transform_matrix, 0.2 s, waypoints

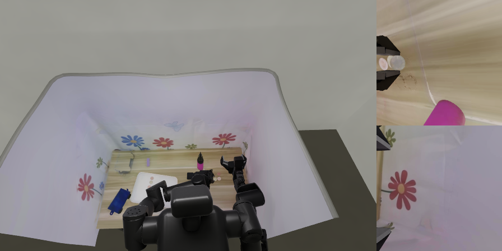R 402 -271 305, 95 -2 -30, -1 -100 4, 107. L 360 -170 26, 19 -40 -90, 96 -11 26, 25. Camera -113 5 1388, 57 -2 -82, -6 -100 -2
right matrix: 0.300 -0.008 0.954 0.402 0.040 -0.999 -0.021 -0.271 0.953 0.044 -0.299 0.305; gripper: 0.107
left matrix: 0.203 0.960 0.192 0.360 0.910 -0.113 -0.398 -0.170 -0.361 0.255 -0.897 0.026; gripper: 0.025

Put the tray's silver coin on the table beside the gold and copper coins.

right matrix: 0.301 -0.006 0.954 0.402 0.040 -0.999 -0.019 -0.271 0.953 0.044 -0.300 0.305
left matrix: 0.211 0.959 0.187 0.361 0.911 -0.124 -0.392 -0.170 -0.353 0.253 -0.901 0.026; gripper: 0.037
